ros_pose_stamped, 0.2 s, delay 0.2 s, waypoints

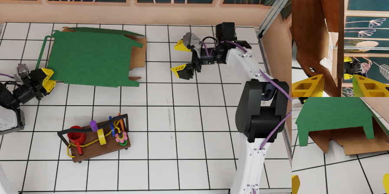R 512 -161 125, 18 91 -38, 98 -20 -1, 92. L 465 280 82, 67 -75 -1, 2 1 100, 33. Camera 1 -4 859, 44 -5 -90, -3 -100 5
right_pose: {position: {x: 0.5116, y: -0.1608, z: 0.1245}, orientation: {x: -0.644, y: -0.524, z: -0.427, w: 0.357}}
right_gripper: {position: 0.0920}
left_pose: {position: {x: 0.4652, y: 0.2799, z: 0.0816}, orientation: {x: 0.661, y: 0.260, z: 0.244, w: 0.661}}
left_gripper: {position: 0.0334}

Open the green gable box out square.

right_pose: {position: {x: 0.5109, y: -0.1608, z: 0.1256}, orientation: {x: -0.646, y: -0.523, z: -0.427, w: 0.355}}
right_gripper: {position: 0.0928}
left_pose: {position: {x: 0.4663, y: 0.2802, z: 0.0835}, orientation: {x: 0.659, y: 0.263, z: 0.249, w: 0.659}}
left_gripper: {position: 0.0000}
